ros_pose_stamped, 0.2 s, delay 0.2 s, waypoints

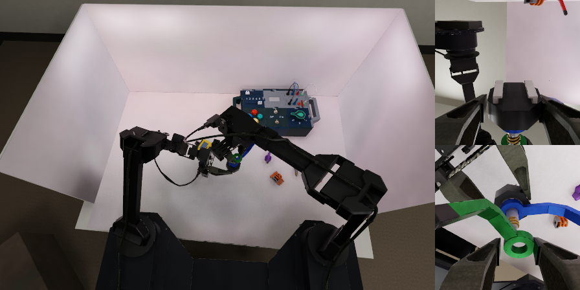R 265 -14 224, -18 -16 -97, 67 -74 0, 33. L 264 -2 141, -28 -96 -1, 96 -28 -1, 51. Camera -13 37 922, 42 2 -91, 4 -100 -1
right_pose: {position: {x: 0.2647, y: -0.0142, z: 0.2237}, orientation: {x: 0.927, y: 0.355, z: -0.112, w: 0.043}}
right_gripper: {position: 0.0333}
left_pose: {position: {x: 0.2640, y: -0.0020, z: 0.1413}, orientation: {x: 0.566, y: 0.428, z: -0.566, w: 0.420}}
left_gripper: {position: 0.0513}

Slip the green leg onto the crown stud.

right_pose: {position: {x: 0.2667, y: -0.0051, z: 0.2213}, orientation: {x: 0.927, y: 0.358, z: -0.101, w: 0.035}}
right_gripper: {position: 0.0217}
left_pose: {position: {x: 0.2642, y: -0.0026, z: 0.1409}, orientation: {x: 0.564, y: 0.429, z: -0.566, w: 0.422}}
left_gripper: {position: 0.0402}
